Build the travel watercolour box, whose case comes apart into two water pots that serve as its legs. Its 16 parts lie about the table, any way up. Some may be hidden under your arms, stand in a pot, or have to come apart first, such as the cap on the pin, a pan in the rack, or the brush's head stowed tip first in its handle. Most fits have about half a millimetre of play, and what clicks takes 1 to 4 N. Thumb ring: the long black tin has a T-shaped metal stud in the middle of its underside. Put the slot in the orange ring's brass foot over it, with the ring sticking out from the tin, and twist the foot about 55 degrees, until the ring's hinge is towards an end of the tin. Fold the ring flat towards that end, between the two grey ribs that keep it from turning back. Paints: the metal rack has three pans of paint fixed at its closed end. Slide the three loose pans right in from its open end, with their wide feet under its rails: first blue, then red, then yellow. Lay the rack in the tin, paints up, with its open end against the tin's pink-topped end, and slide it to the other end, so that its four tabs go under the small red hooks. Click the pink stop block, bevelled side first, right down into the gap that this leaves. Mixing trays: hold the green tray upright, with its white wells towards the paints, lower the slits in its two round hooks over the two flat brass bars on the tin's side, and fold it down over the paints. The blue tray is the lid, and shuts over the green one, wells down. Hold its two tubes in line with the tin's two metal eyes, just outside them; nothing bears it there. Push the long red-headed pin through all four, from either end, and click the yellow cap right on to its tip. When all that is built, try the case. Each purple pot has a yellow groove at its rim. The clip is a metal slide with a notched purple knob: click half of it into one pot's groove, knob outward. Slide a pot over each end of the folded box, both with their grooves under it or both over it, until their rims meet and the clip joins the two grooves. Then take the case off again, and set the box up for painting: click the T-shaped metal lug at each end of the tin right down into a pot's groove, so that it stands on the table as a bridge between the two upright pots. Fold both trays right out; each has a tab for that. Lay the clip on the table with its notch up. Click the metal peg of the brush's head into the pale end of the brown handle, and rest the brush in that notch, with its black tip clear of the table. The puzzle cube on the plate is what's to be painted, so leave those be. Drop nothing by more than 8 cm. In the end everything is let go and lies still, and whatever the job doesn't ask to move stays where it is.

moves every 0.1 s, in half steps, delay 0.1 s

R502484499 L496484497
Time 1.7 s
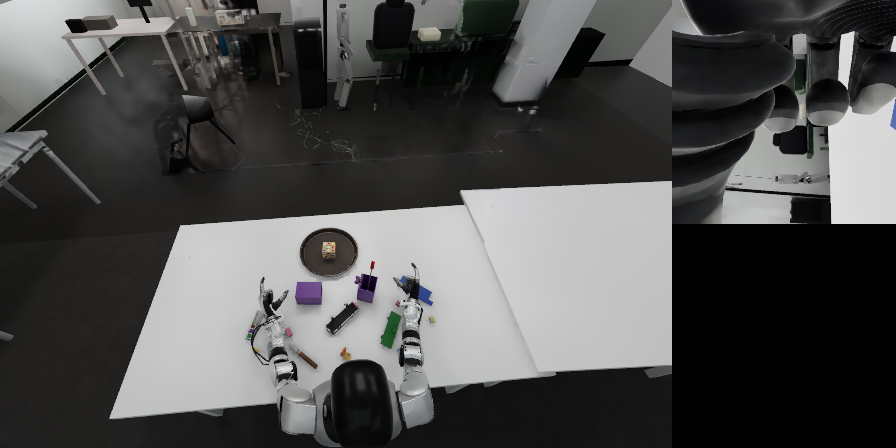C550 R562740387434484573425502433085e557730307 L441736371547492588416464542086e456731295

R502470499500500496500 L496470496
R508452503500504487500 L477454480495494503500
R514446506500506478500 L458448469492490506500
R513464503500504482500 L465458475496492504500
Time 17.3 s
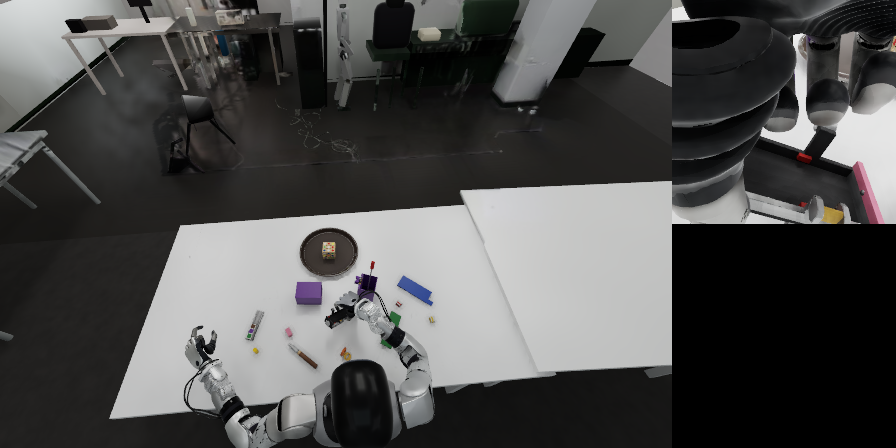C550 R503748349486597480565494424039e557728309 L390731329505538592413457522026e440727259

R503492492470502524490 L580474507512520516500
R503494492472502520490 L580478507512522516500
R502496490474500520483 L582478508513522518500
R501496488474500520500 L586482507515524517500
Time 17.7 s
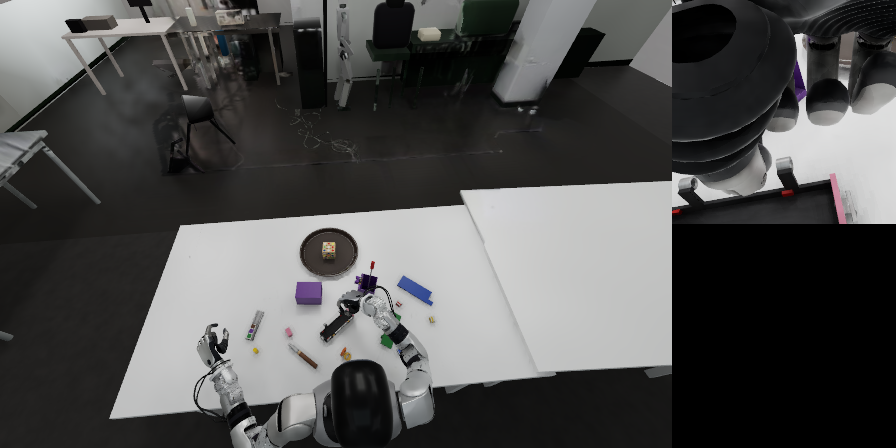C550 R504746349472590465565491424000e558727309 L403727330513532594420448528022e443728254

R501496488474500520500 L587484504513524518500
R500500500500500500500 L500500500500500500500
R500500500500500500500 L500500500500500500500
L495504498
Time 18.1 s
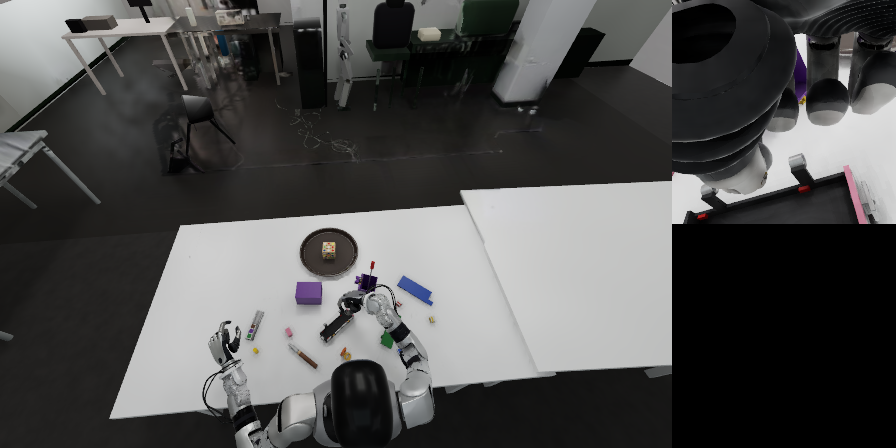C550 R504744348465584458565489424000e558727309 L412725331519528594427440533022e445729252

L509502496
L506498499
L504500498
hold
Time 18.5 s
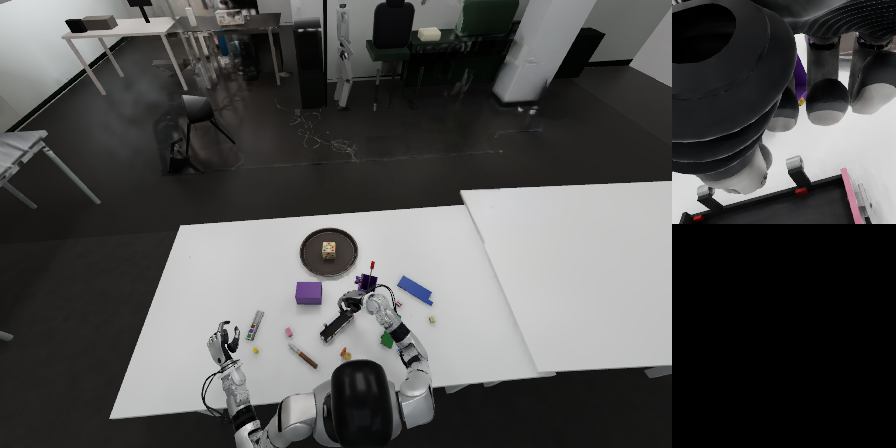C550 R504745348465584459564489424000e558727309 L412724331519528594427440533022e445729252

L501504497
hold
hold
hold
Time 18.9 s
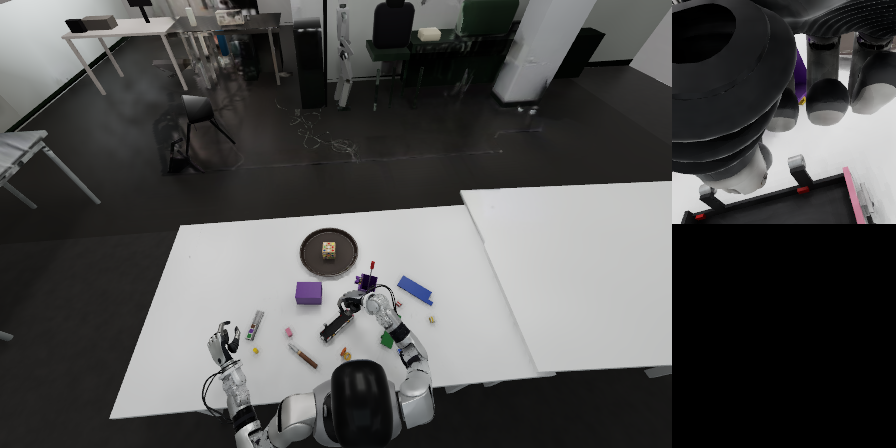C550 R504744348465584458565489425000e558727309 L412725331519528594426441532022e445730252

hold
R499504498506500495540
R496508496513498489540
R492508493522498482540
R490510494530498479528
R487510491533498477516
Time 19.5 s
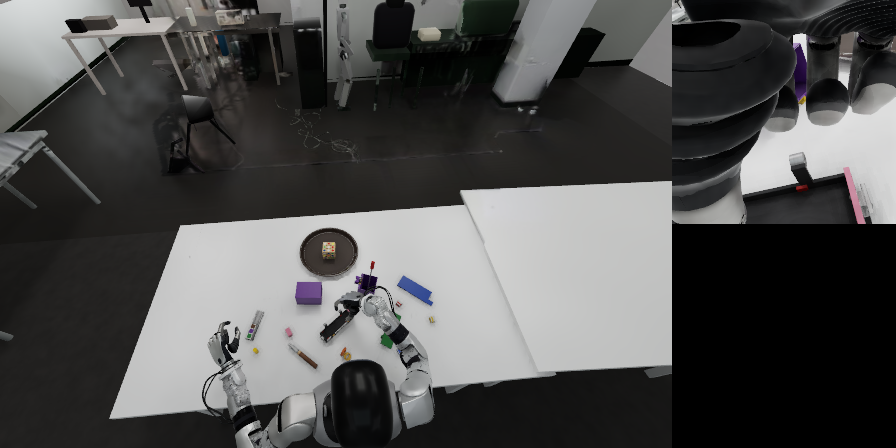C550 R503745347471589464565491425051e558728309 L412725331519528594426441532022e445730252

R486512489534496474505
R486514489536498473500
R487518491536498473500
R487522491531498478500
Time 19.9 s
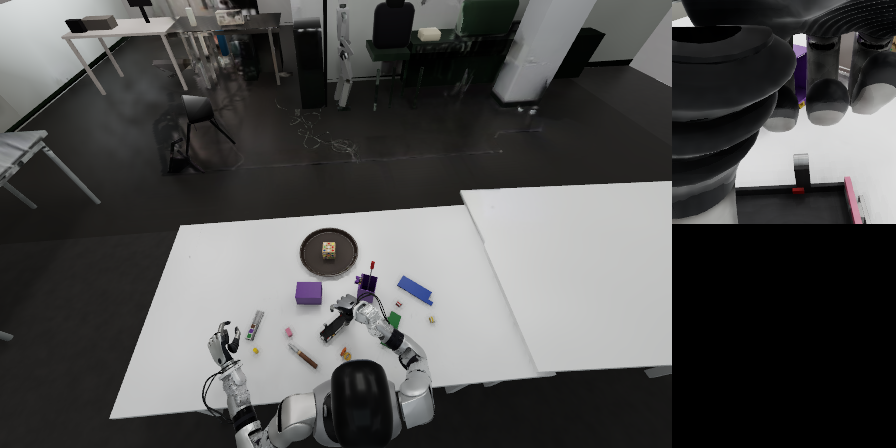C550 R500748345486597482566495425059e556729308 L412725331519528594426441532022e445730252

R488522493527498482500
R488518495521498488500
R492516497514498493500
R495516498509500496500
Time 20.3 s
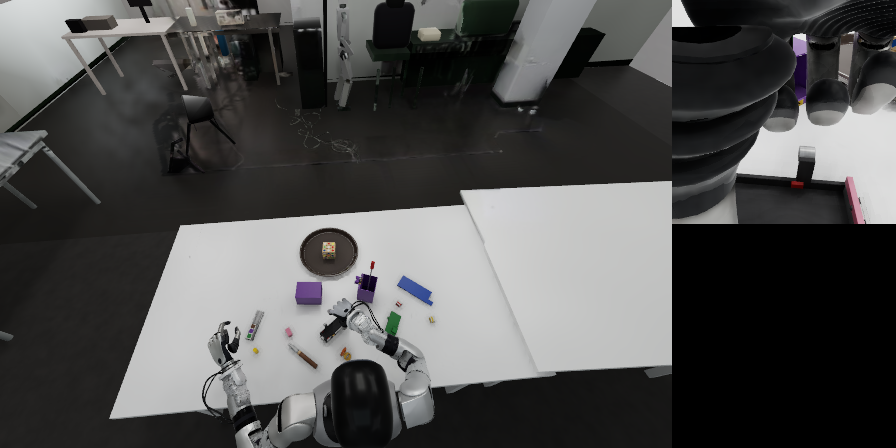C550 R499751344497600495567498426059e555730307 L412725331519528594426441532022e445730252

R497516499507500496500
R498516501507502496500
R498516501505500497500
R498512501
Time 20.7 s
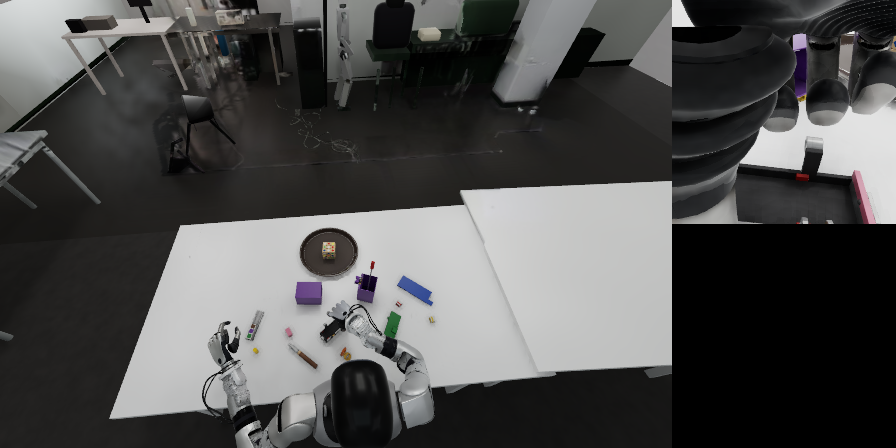C550 R498754343499600498567499426059e554731307 L412725331519528594426441532022e445730252

R500506500
hold
hold
hold
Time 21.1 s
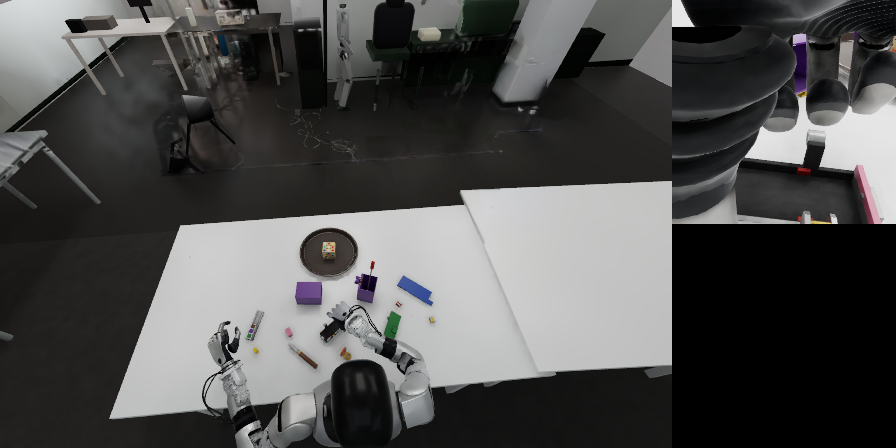C550 R498755343499600498567499426059e554732306 L412725331519528594426441532022e445730252

hold
hold
hold
hold
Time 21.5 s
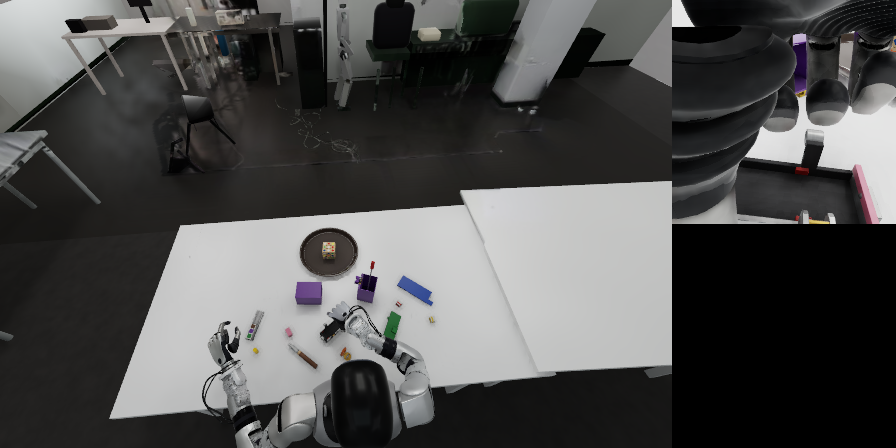C550 R498755344500600499567500426059e554732306 L412725331519528594426441532022e445730252

R497508504503502501500
R497516504504502500500
R500524504
R503526505
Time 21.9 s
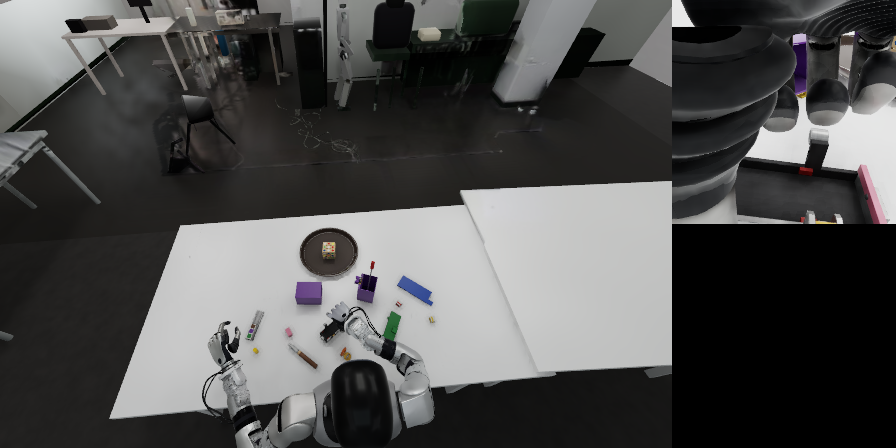C550 R498757344499600501567501426059e554733305 L412725331519528594426441532022e445730252

R500524504
R501522502
R501514502
R503508501
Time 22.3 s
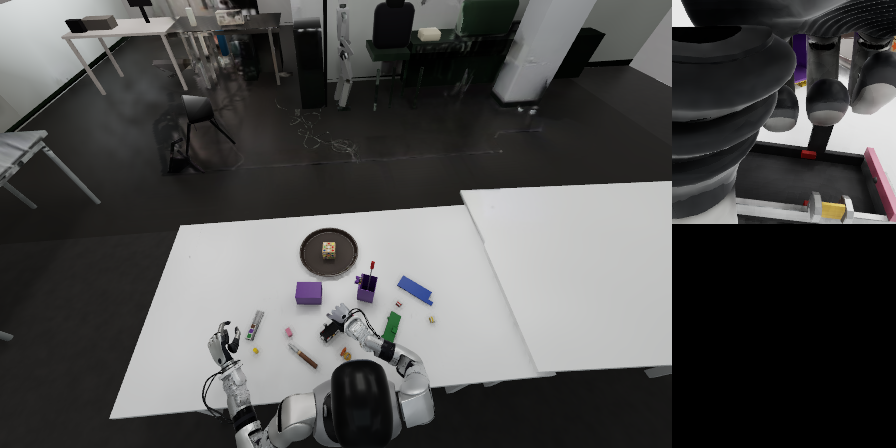C550 R498760344499600502567502425060e554733304 L412725331519528594426441532022e445730252

R501504502500500500460
R500502500500500500460
R502502499500502500464
R502502499500502500464
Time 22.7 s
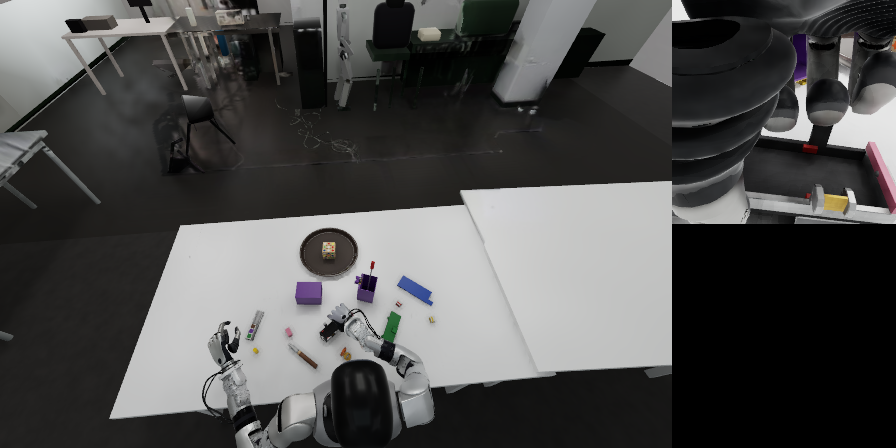C550 R498761344499600502567502425039e554734304 L412725331519528594426441532022e445730252

R502502499500500500464
R502494499
R499486498
R499480498
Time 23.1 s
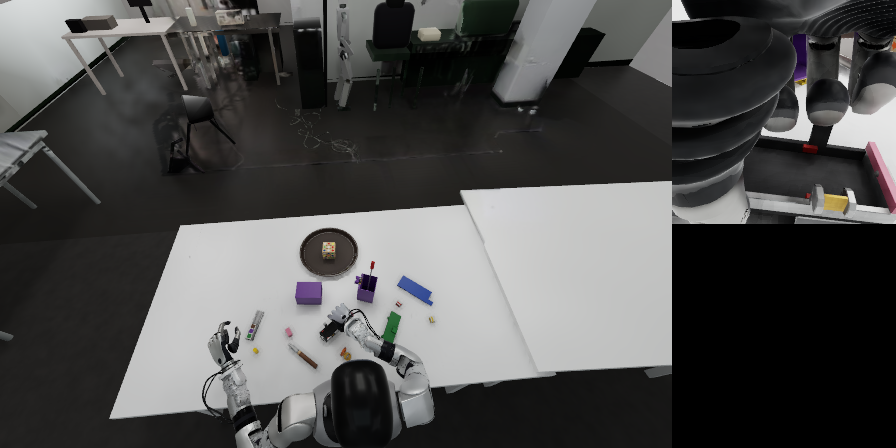C550 R498761344499600502567502425039e554734304 L412725331519528594426441532022e445730252

R498472501
R498476505
R498484505
R498490505
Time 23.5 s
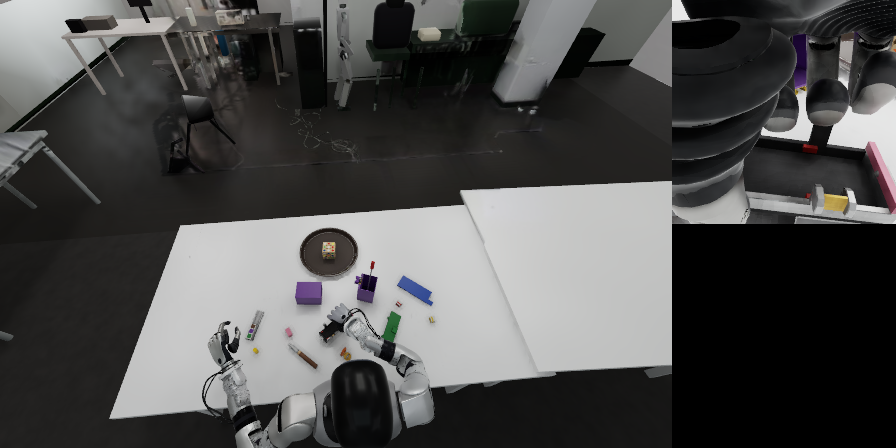C550 R497758343500600501567501426039e554733305 L412725331519528594426441532022e445730252

R498490505
R498490505
R498490505
R499494503
R499496503
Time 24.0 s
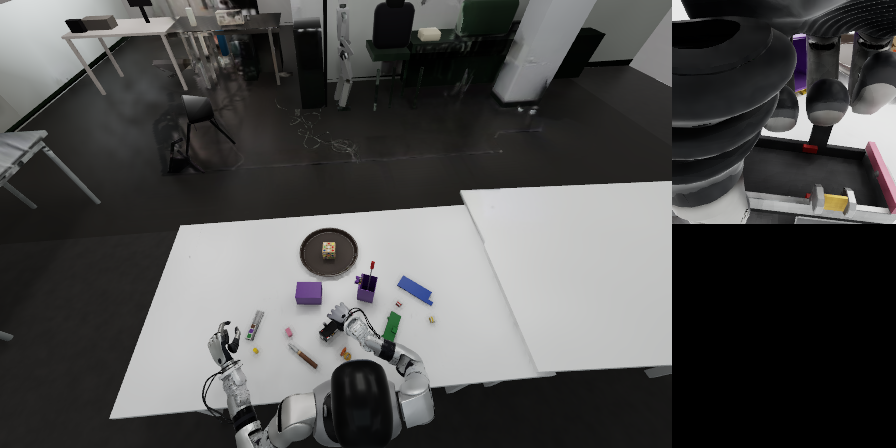C550 R497758344499600502567502426039e554733305 L412725331519528594426441532022e445730252

hold
hold
hold
hold
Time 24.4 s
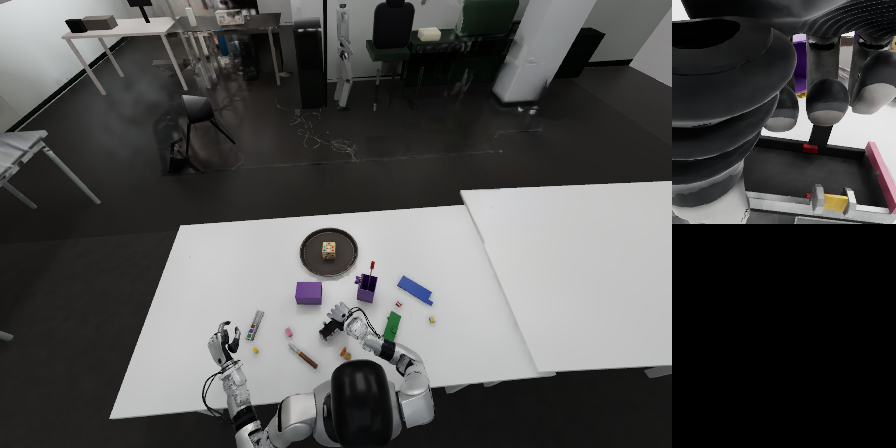C550 R497757344499600502567502426039e554733305 L412725331519528594426441532022e445730252

R502494499496502504490
R502488499492502511490
R505480497483502520490
R507476496474504524490
R507476496469504529490
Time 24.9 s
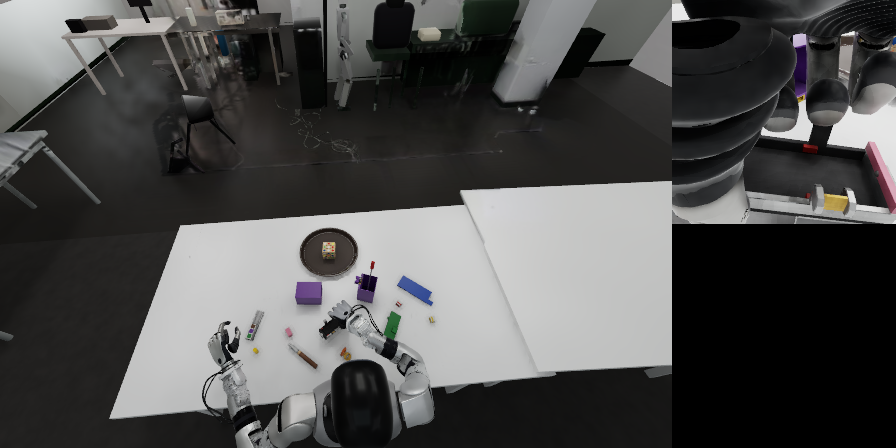C550 R498755344491600496565503424039e555732305 L412725331519528594426441532022e445730252

R506478495469504531490
R506480495467504532490
R507480496467504532490
R507484496467504532490
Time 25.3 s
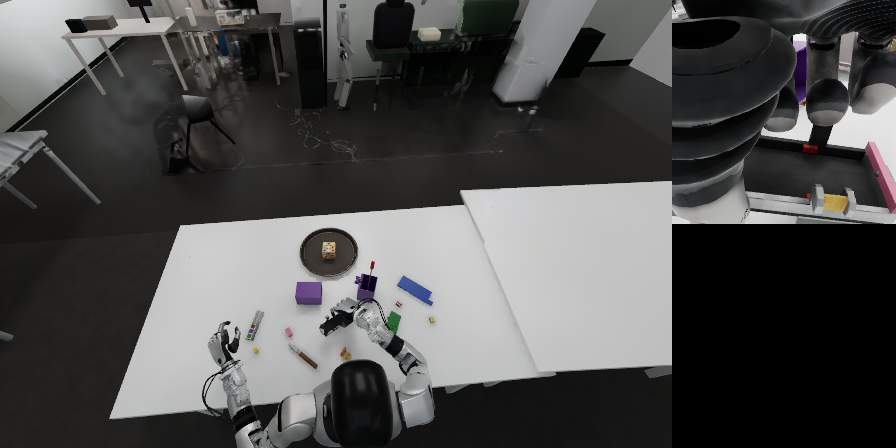C550 R499750344473594479563501422039e557732305 L412725331519528594426441532022e445730252

R507488496465504533490
R506488495465504533490 L523500502504506504500
R506486495465504533490 L546498504508514507500
R504488494467504532490 L572498507513522513500
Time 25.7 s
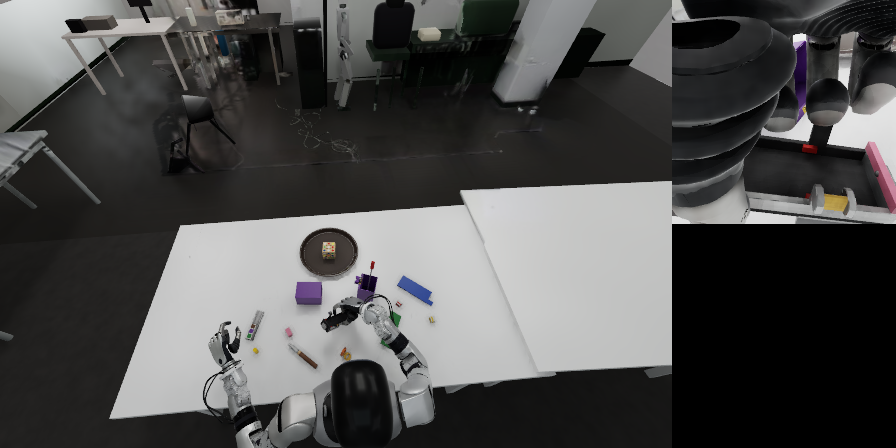C550 R500747344455581463560497420039e558733304 L414725330520527594427440532022e446730251

R504490496469504531490 L582496508515528517500
R504494496476502523490 L565498506512522514500
R504496496478502522490 L567498505512524514500
R504496494476502523490 L574500506512526516500
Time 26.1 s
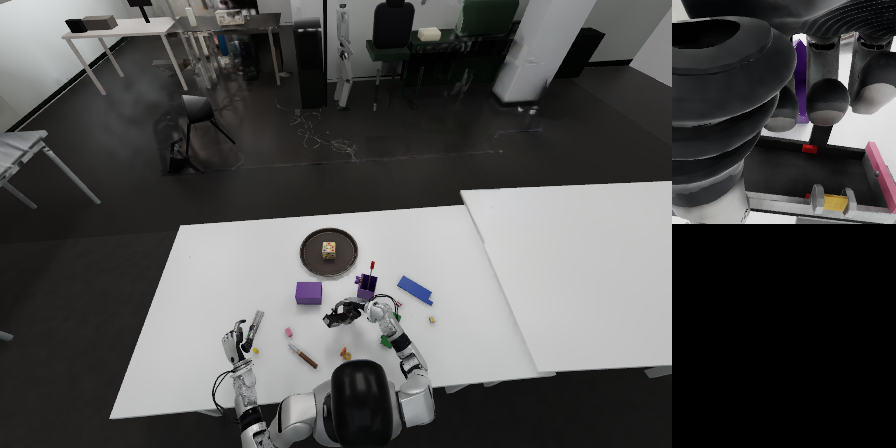C550 R501745344441566453559494419039e558734303 L426724331530521593437432536022e448732251

R502498495477502520490 L567500505512524514500
R502496495477502520490 L570502506512524514500
R504496494474502524490 L577502507514526515500
R504498494478500522490 L567502505511522513500
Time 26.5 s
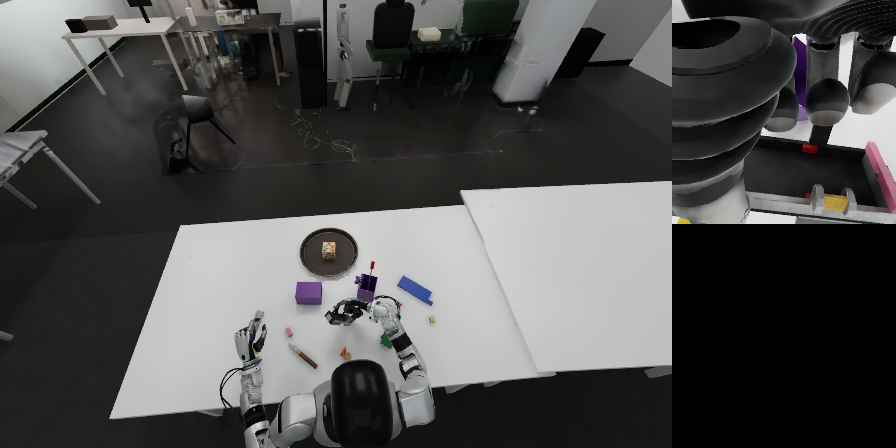C550 R502744344433551447558491419039e557734302 L438723332542517589449423538022e449733252

R504498494478500522490 L570502506511524513500
R504498494476502523490 L575502507513526513500
R502498495478502522490 L571500507513524513500
R502500495478502522490 L570504506512524514500
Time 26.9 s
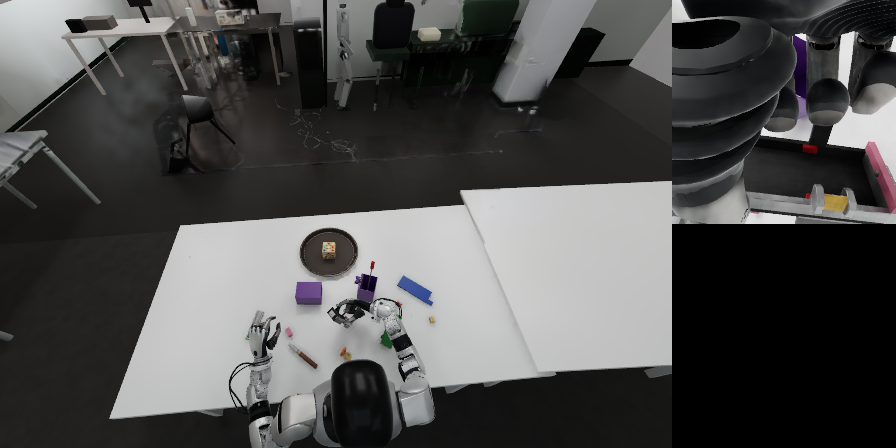C550 R503743344426534443557488419039e556735301 L450723333553514584462416538022e450735255

R504500494476500523490 L577504507512526514500
R504500494478500522490 L572504507511524513500
R504502494478500522490 L575506507511524513500
R503504492476502523490 L579504510512524514500
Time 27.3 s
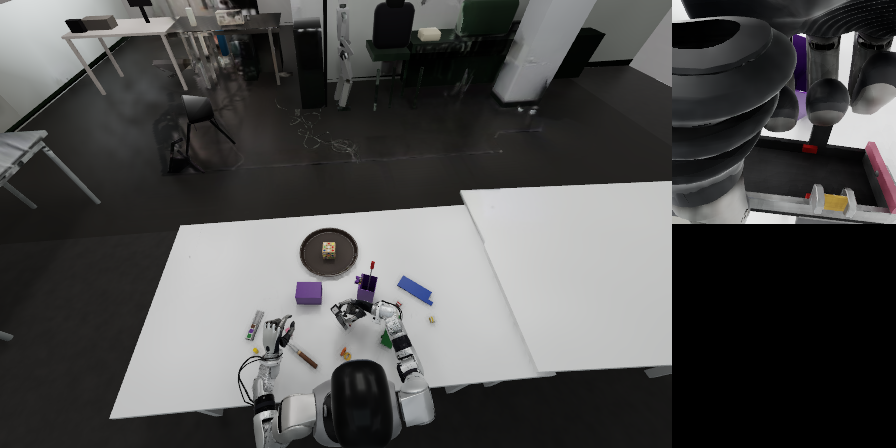C550 R503743344421517441558486419039e555736300 L462723335562513577475410536022e451736259

R503504492478502522490 L576504509511524513500
R504504494479500521490 L579506510511524513500
R502504495481500521490 L582506513511524513500
R501506493481500521490 L586506516511524513500
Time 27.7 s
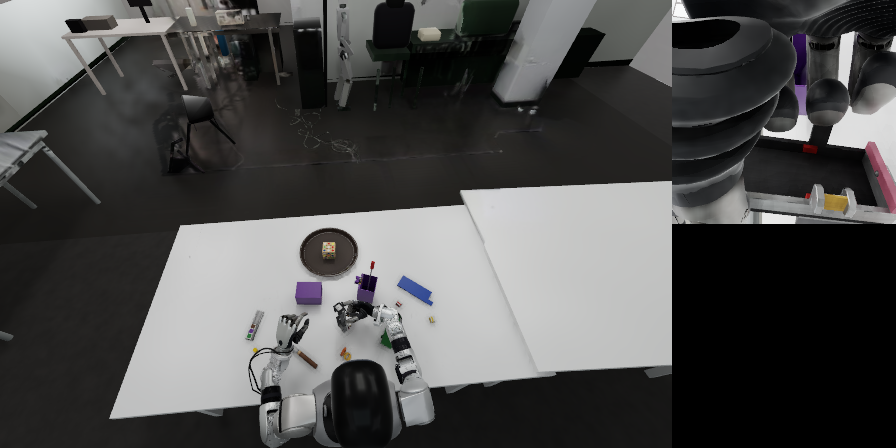C550 R504743344419500442558483420039e554737299 L475723336571513569487406531022e453738264

R501504493486500516490 L580506514508522512500
R501506493488498512490 L569506513507518510500
R501506493491498509490 L556506510506514508500
R499506494493498508490 L547506510503512505500
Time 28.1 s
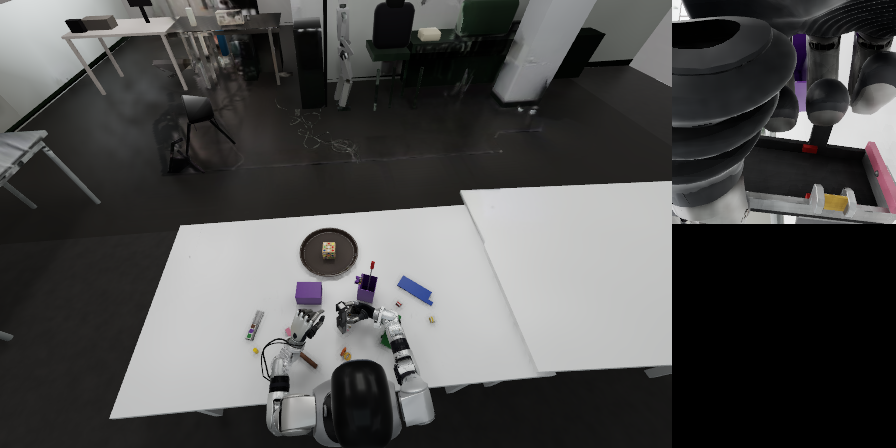C550 R504744344419489443558481421039e553737299 L487723339577515562497403526022e455739271

R499504494495498507490 L538504508502510504500
R496504493496498504490 L531502509501508502500
R497500495 L527502509
R497500495 L524502508
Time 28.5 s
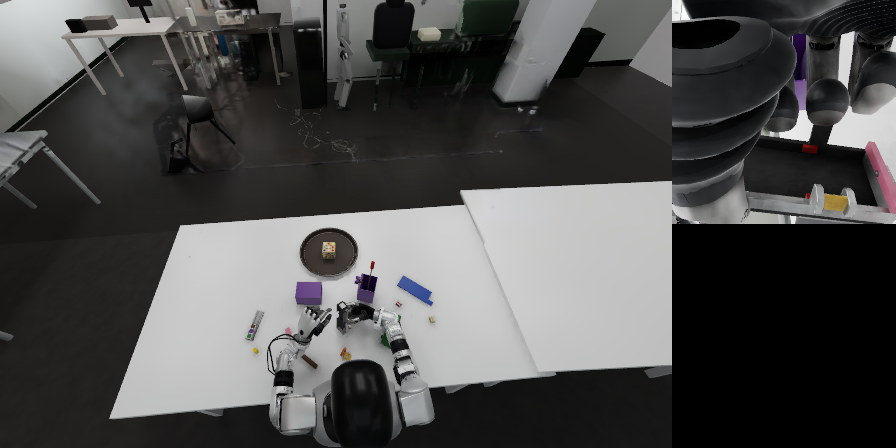C550 R505745344419485444558481421039e552738299 L493724340580516558501403525022e457740274

R497500495 L523500506503504501500
R497500495 L523500506
R497502495 L524500508
R498502496 L521500505
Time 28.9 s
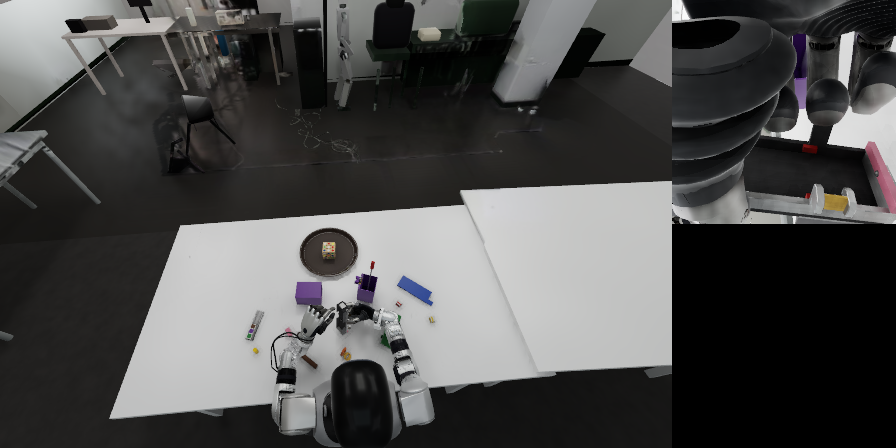C550 R504745344419484443559481421039e552738299 L496725342580516558502403524022e458740276

L514498502
L509496500
L509496500
L509496500
L509496500
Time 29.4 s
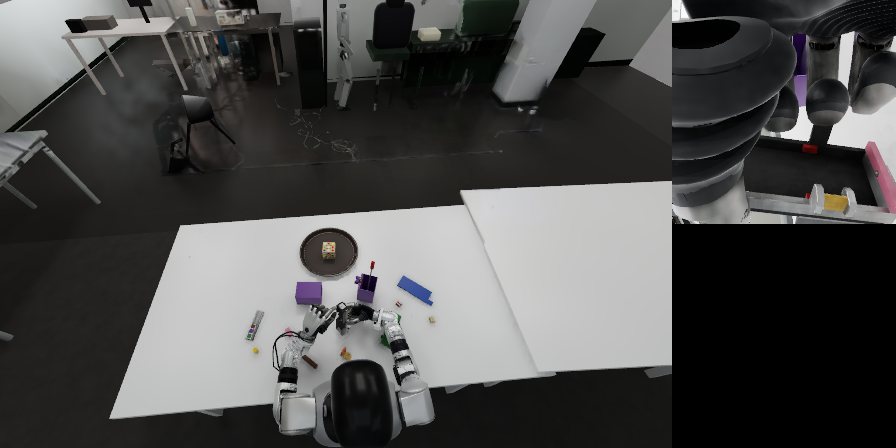C550 R504745343419484443559481422039e552738299 L497725342580516558503403524022e459740276

L507496501
L504498500
hold
hold
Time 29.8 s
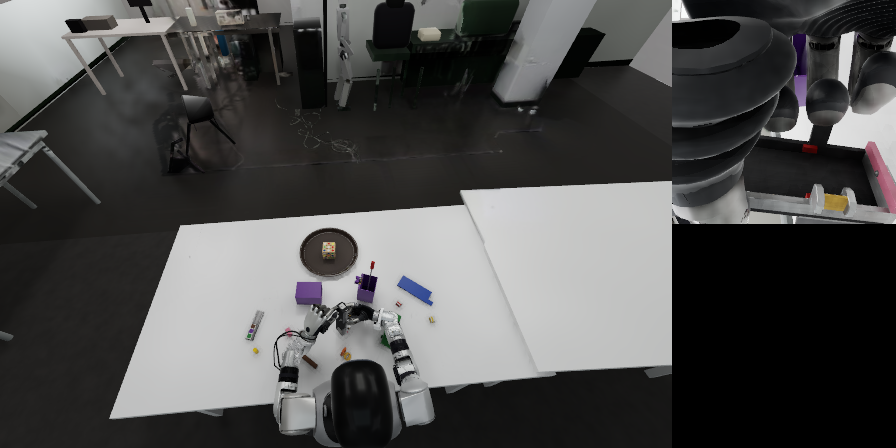C550 R504745343419484443559481422039e552738299 L498724342581516557503403524022e459740277

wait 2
L506502504501498502500
L512504507502498504500
L515506508504496507500
L512506505503496505500
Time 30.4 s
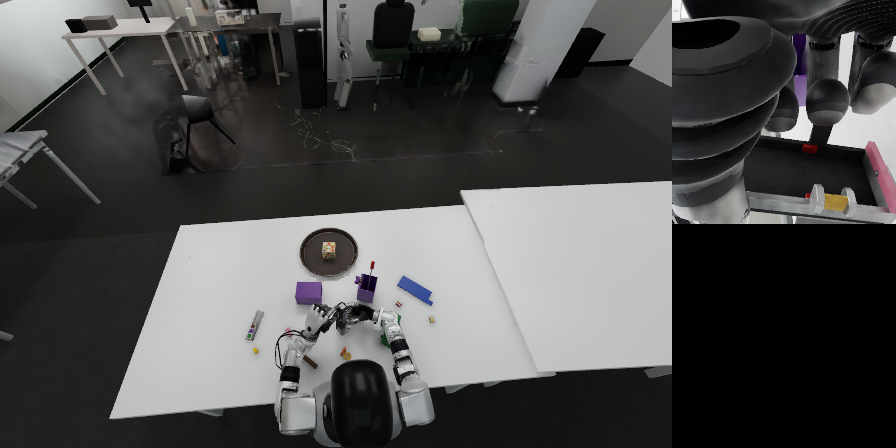C550 R504745343419484443559481422039e552738299 L499725343580516558503403523022e460740277

L512506505
L512504507
L513504509
L511506508
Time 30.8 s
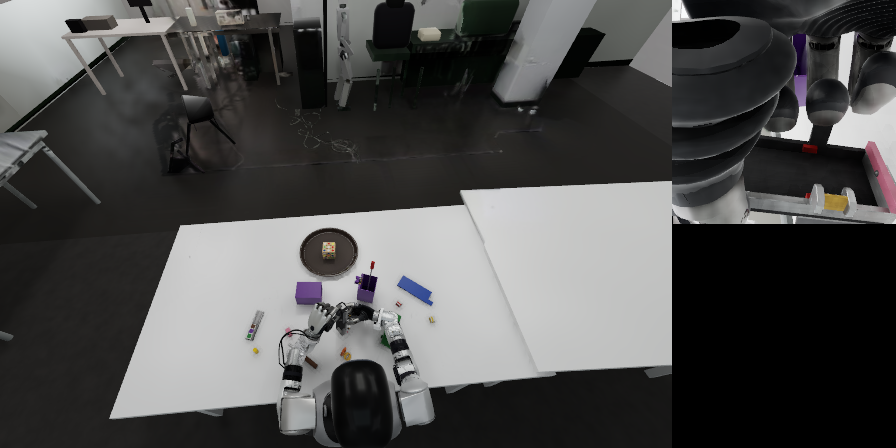C550 R504745343419484443559481422039e552738299 L501725344579516559504403522021e461741278

L506504504
L504502500
L502502499499502503479
L502502499499502503479
